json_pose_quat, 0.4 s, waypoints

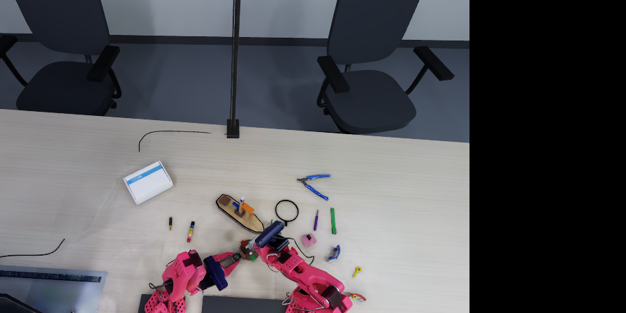R 156 -47 46, 45 40 -80, -63 -49 -60, 3. L 121 14 18, 50 -75 -43, -83 -56 0, 19. Camera -105 24 878, 57 0 -82, 4 -100 3
{"right": {"position": [0.156, -0.047, 0.046], "rotation": [0.294, -0.853, 0.413, -0.120], "gripper": 0.003}, "left": {"position": [0.121, 0.014, 0.018], "rotation": [0.251, 0.745, -0.399, 0.471], "gripper": 0.019}}

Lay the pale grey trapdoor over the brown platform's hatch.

{"right": {"position": [0.156, -0.046, 0.041], "rotation": [0.260, -0.864, 0.418, -0.105], "gripper": 0.000}, "left": {"position": [0.120, 0.015, 0.017], "rotation": [0.252, 0.746, -0.398, 0.471], "gripper": 0.000}}
